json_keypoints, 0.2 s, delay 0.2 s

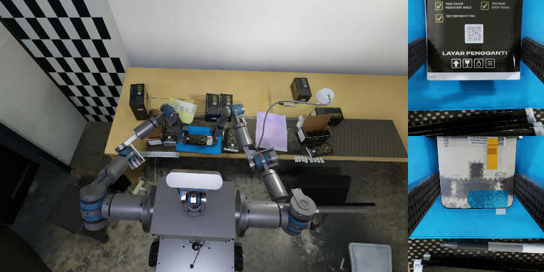R 539 -74 12, 0 16 -99, 100 -3 0, 71. L 543 108 7, -1 -27 -96, -100 4 0, 84. Camera -129 -25 1307, 48 1 -88, 5 -100 2
{"right": {"points": [538.4, -94.1, 130.8, 493.6, -72.9, 12.5, 584.2, -75.8, 12.4]}, "left": {"points": [544.6, 141.2, 122.3, 490.8, 110.6, 7.0, 595.0, 106.3, 6.7]}}

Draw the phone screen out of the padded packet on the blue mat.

{"right": {"points": [537.8, -105.3, 130.6, 496.1, -83.6, 12.5, 580.0, -86.5, 12.2]}, "left": {"points": [544.6, 141.3, 122.3, 493.7, 110.8, 7.0, 591.9, 106.4, 6.7]}}
